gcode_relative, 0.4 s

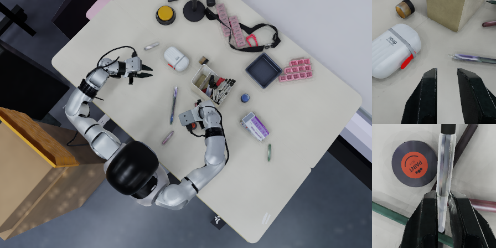R 286 -21 35, -20 8 -98, 49 87 -3, 8. L 299 226 133, 55 -66 -51, -77 -64 1, 16. Camera 138 -98 1328, 8 8 -99, 63 -77 -1

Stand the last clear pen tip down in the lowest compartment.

T1 G91 G1 X-20.2 Y13.1 Z27.5 A7.7 B12.5 C0.6 S0.0
T2 G91 G1 X0.0 Y0.0 Z0.0 A0.0 B0.0 C0.0 S15.9
